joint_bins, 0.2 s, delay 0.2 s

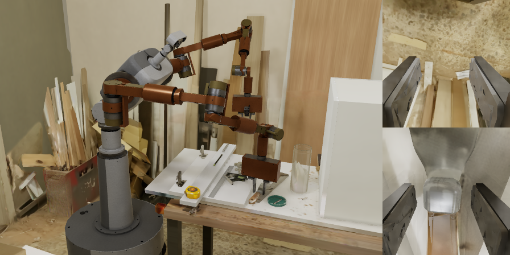R joints 45 69 -23 -61 101 69 -23, 812 -186 18, -1 0 -100, 98 -19 -1, 33. L joints 112 -47 -129 -115 -90 52 -4, 660 313 142, 0 0 -100, -98 -20 1, 29. Base. Camera 996 -1766 877, -28 90 -34, 96 30 0

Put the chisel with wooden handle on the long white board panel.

128 128 128 128 128 128 128 0 128 128 128 128 128 128 128 86 128 128 128
